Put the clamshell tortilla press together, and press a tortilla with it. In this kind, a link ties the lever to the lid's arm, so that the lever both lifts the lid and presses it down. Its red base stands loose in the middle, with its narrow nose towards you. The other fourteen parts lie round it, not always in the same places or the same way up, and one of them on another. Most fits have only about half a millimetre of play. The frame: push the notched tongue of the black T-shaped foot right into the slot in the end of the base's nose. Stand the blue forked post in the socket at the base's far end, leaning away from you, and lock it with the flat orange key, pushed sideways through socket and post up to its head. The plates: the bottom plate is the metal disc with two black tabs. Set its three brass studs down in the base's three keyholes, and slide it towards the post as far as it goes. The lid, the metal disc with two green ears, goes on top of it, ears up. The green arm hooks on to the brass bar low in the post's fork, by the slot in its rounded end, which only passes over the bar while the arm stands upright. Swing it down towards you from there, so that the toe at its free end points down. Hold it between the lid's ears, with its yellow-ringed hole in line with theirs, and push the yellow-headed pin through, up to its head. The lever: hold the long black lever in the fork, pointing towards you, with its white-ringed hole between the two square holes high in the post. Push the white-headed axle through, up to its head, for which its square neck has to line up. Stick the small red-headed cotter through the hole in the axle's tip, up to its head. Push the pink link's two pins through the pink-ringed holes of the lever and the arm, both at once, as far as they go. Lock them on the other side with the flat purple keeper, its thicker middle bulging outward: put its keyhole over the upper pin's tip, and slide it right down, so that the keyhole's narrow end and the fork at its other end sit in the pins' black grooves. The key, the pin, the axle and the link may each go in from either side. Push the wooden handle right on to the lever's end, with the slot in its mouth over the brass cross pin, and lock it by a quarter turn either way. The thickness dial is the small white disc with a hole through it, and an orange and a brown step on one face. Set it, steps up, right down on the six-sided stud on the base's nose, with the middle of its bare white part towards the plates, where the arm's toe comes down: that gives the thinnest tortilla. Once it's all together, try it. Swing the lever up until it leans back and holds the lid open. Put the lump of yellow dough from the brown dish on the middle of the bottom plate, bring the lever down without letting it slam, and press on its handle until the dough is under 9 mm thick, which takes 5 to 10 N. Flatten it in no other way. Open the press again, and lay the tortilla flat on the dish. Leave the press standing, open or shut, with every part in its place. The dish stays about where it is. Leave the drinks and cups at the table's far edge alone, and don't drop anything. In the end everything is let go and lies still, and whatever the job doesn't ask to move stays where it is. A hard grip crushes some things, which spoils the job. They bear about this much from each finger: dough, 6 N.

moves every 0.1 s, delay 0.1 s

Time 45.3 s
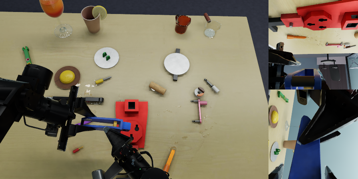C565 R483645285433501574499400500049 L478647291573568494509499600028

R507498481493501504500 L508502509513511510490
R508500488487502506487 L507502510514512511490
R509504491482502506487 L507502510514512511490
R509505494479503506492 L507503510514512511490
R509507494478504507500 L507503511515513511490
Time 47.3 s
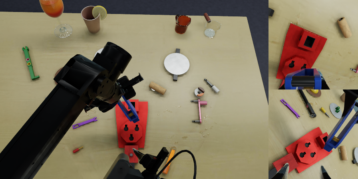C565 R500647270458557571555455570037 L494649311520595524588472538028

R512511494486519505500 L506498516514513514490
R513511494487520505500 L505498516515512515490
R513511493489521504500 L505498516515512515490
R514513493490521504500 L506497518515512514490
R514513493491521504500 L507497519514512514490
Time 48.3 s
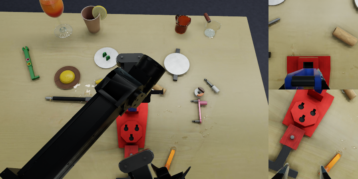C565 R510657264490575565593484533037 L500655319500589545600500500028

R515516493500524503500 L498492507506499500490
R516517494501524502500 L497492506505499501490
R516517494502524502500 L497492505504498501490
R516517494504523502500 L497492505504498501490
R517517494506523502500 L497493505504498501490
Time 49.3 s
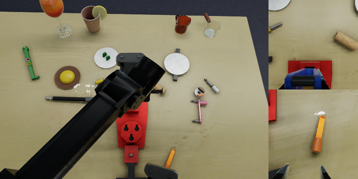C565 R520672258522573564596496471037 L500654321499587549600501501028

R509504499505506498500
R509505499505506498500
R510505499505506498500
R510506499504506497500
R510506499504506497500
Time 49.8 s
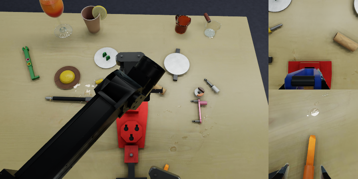C565 R521674257527571565592500461037 L500654321499587549600501501028

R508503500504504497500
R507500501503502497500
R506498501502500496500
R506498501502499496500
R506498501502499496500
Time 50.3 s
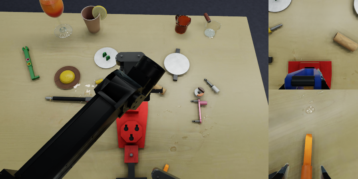C565 R522676257530570565590502457037 L500654321499587549600501501028

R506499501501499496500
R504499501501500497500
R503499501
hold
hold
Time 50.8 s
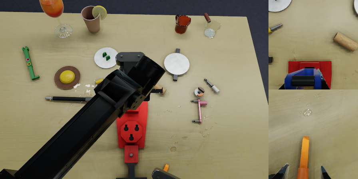C565 R524676257532568566590500457037 L500654321499587549600501501028

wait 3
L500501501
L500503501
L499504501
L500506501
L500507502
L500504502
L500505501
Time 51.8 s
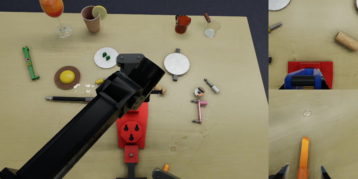C565 R524675257532568566590500457037 L500656321499587549600501501028

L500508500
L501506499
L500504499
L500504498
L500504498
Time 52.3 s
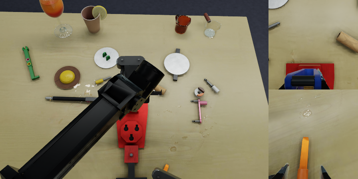C565 R524675257532568566590500457037 L500660322498587549600501501028

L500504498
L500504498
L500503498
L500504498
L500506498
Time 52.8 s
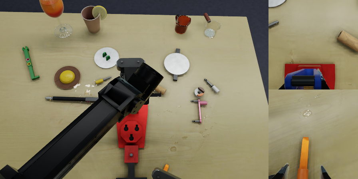C565 R524675257532568566590500457037 L500662322499587550600501501028

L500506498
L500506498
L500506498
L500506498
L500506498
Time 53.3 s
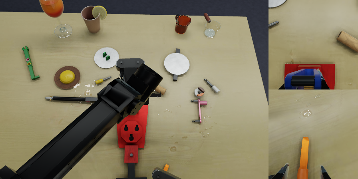C565 R524675257532568566590500457037 L500662322499586551600500501028

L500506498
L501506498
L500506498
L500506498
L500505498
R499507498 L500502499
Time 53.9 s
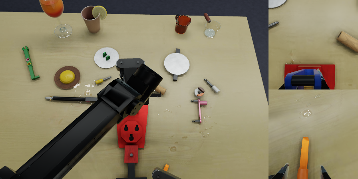C565 R524675257532568566590500457037 L500662322499586551600500501028

R497513497 L501498500500500500490
R496517496 L500498500500500500514
R496518495 L500499500500500500514
R497518495 L500499500500500500512
R497518495
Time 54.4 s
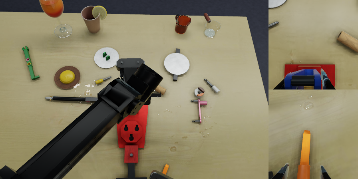C565 R523681256532567567590499457037 L500662322499586551600500501039

R497512497 L500494497
R498506498 L500490494
R500503498 L500484491
R500502498 L500479490
R500502498 L500477491
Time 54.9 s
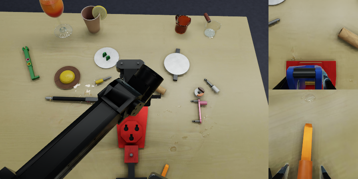C565 R522684255532567567590500457037 L499661320498587549600502501039

R500502498 L499484495
R500502498 L499487496
L499488496
L499486496
L499486495
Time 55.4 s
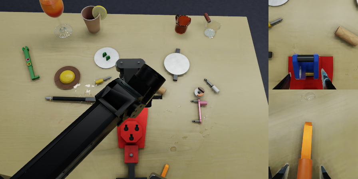C565 R522685255532567567590500457037 L500656317498587550600501501039

L499486495
L499486495
L500488497
L500491499
L499493500
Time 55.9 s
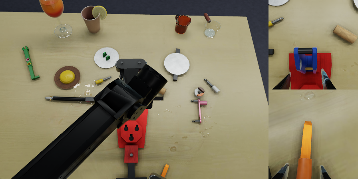C565 R522685255532568566590500457037 L500653315499587550600501501039

L499494500
L499494499
L499494500
L499495500
L500497500
hold
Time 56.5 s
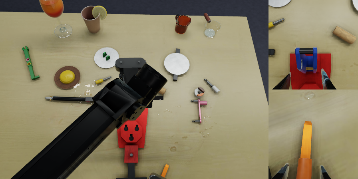C565 R522685255532568566590500457037 L500651315499586551600501501039

hold
hold
R500500500500500500463
R500500500500500500463
R500500500500500500477
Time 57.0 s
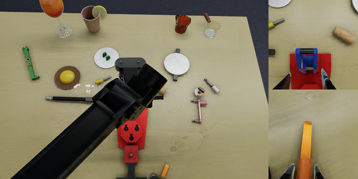C565 R522685255532568566590500457020 L500651315499586551600501501039

R500499500500500500485
R500500500500500500485
R500500500500500500485
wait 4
R500494500 L496499497499502497500
R500489500 L492498494498504494500
R500480502499500499490 L487497491497508488530
R501475503498499498490 L485497489496511484530
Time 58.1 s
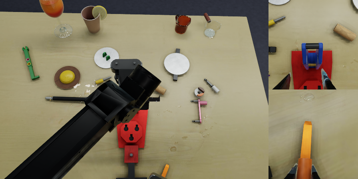C565 R522683254532568566590499457016 L497651313504587549600496499045

R503475506493498496490 L485498488497513482519
R504478509489497494490 L486498487499515481500
R504482512484495492490 L487500486501516481500
R505485513481493492490 L487500486503517481500
R505486514480491493490 L488501487506517481500
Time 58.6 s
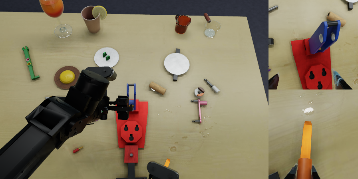C565 R522673258535575556591488460016 L486650306534583544594471483068

R505486514479490494490 L488501487509517482500
R504486514479489495490 L488502488511517483500
R503487514479488496490 L488503488512517483500
R504488514480488498490 L488505488514516484500
R504489514480487499490 L488505487515516485500
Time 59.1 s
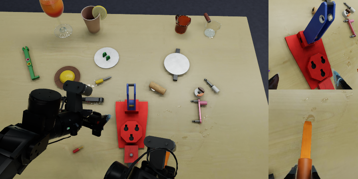C565 R524667266535587535593471478016 L477653299561566544579453460068

R503490514481486501490 L488505487517516486500
R503491514481485503490 L487505487518516486500
R502492514482485505490 L487506487519516487500
R502492514482484506490 L487506486520516488500
R502493514484484508490 L494502490514512492500
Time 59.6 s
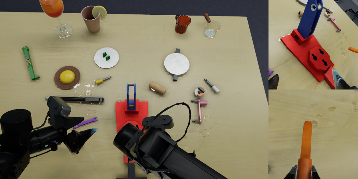C565 R525663273527595515596472504016 L469658293580542544560453436068

R502493514485483509490 L501499494507507496500
R501494515486483510490 L504497497503504498500
R500496515487483511490 L503499496501504498500
R500498514489482513490 L503500496500503498500
R500498514490482515490 L503500496500503498500
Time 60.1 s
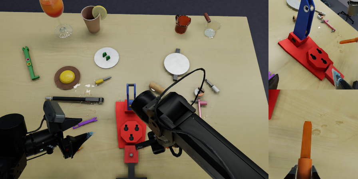C565 R526661281513599497595489530016 L468658292583535542555457428068

R499498515492482516490 L502500498
R499500516494482516490 L501501498
R499501516496482517490
R498501516497482518490
R497502517500483519490
